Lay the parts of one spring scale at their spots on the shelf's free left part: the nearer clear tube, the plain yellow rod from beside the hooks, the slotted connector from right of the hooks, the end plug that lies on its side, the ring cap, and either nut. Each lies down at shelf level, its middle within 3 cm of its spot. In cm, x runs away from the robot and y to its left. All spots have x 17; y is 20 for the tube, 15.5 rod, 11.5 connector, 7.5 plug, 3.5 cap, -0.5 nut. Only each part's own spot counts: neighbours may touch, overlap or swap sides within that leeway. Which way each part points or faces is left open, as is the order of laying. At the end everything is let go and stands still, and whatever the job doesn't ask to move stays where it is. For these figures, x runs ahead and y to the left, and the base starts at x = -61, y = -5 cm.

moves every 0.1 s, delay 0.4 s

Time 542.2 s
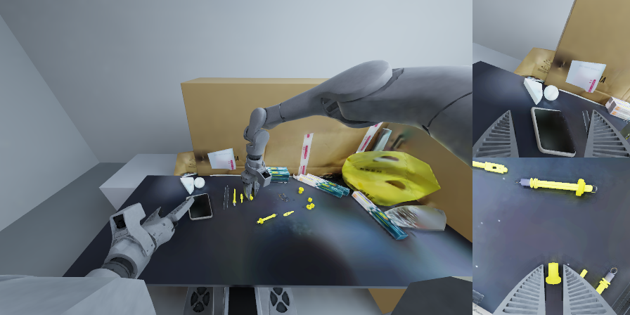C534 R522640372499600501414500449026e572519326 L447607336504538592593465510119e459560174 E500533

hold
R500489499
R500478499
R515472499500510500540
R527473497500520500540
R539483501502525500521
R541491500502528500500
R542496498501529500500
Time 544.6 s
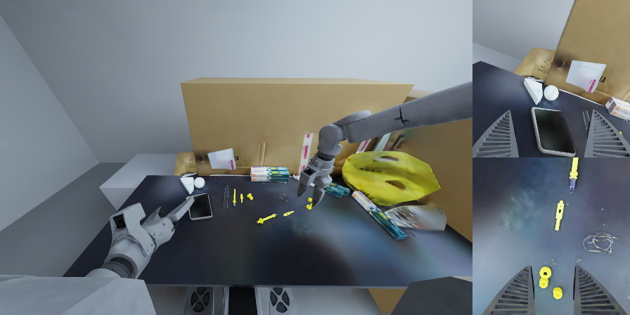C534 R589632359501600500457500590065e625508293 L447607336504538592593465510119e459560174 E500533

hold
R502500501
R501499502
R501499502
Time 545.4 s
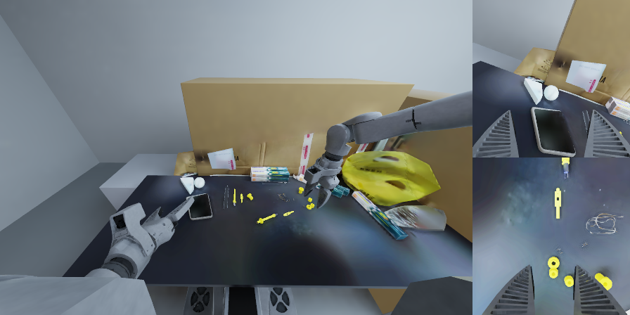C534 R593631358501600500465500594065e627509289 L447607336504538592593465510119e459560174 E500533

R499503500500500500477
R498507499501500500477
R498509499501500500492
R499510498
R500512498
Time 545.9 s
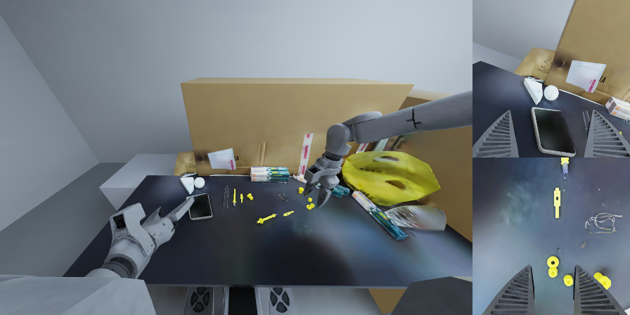C534 R593632358501600500465500594051e627510289 L447607336504538592593465510119e459560174 E500533

R500514499
R500515500
R500515500
R500511500
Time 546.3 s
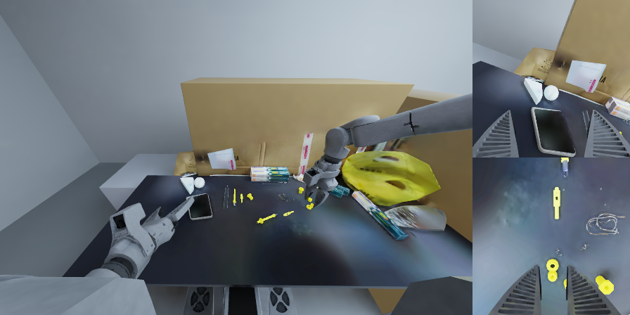C534 R592635358501600501465499594042e627511290 L447607336504538592593465510119e459560174 E500533

R499508500
R499505501e500507500
R499503500e501506500
R500503498499501500471
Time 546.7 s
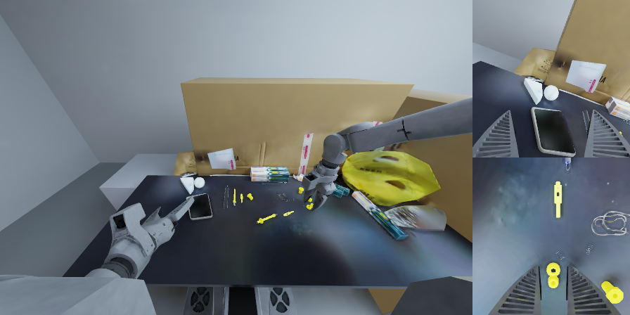C534 R593641358501600501465500594042e626513291 L447607336504538592593465510119e459560174 E500533

R500501499499500500471
R499500499500500501488
R498500498500500501493
R498500499500500501493
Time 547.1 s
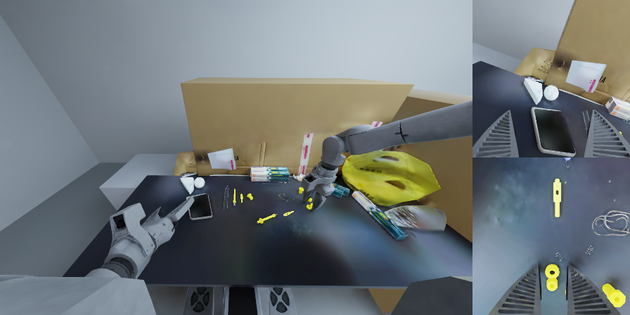C534 R593642358501600501465499594025e626515291 L447607336504538592593465510119e459560174 E500533

R499500499500500500493
R499495499
R500489500
R501479500
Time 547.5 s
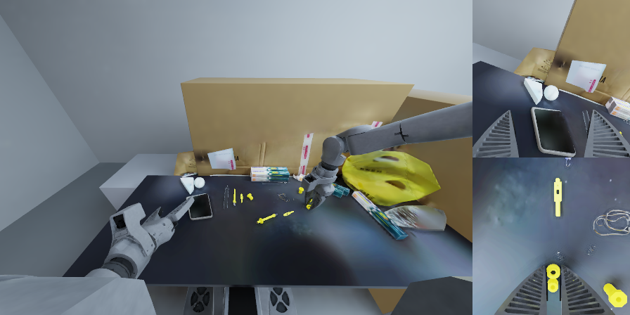C534 R593642358501600501465499594020e626515291 L447607336504538592593465510119e459560174 E500533

R501471500
R500480501
R500493501
hold
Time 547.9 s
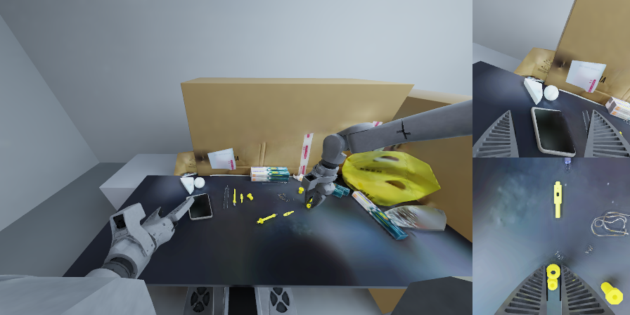C534 R592638358501600501465500594020e627513290 L447607336504538592593465510119e459560174 E500533

hold
hold
hold
hold
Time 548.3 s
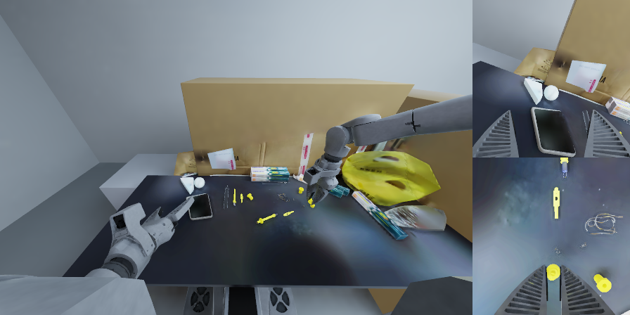C534 R592633358501600501465499594020e627511290 L447607336504538592593465510119e459560174 E500533

hold
R490496502
R479493505
R462491510
R451492510
R442496511
R438500512
R436504512e463511539
R436506513e460516537
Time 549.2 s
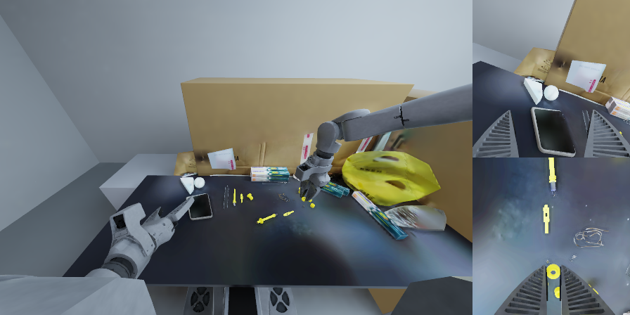C534 R579629362500600501466499594020e621509297 L447607336504538592593465510119e459560174 E500533

R441510508
R444510508
R452515508
R461522506
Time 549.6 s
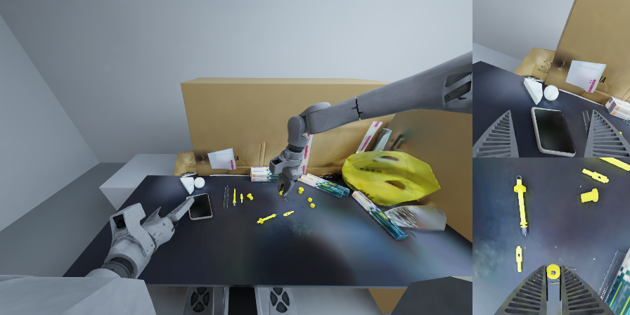C534 R552627368500600502466498594020e608510311 L447607336504538592593465510119e459560174 E500533

R476526502
R488528500
R495521499e497520502
R497515500e499517500
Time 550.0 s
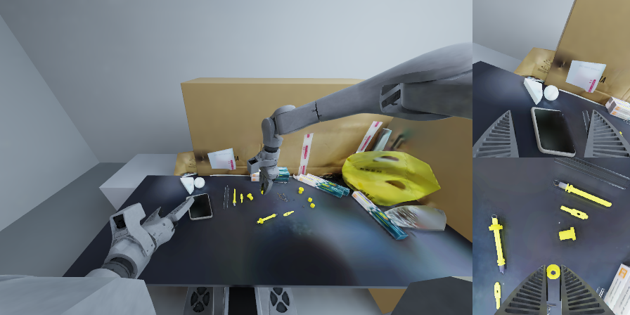C534 R534632372501600501466499594020e594516320 L447607336504538592593465510119e459560174 E500533

R500509500499500500514
R500503501500500500513
R497500502501499501509
R497500502
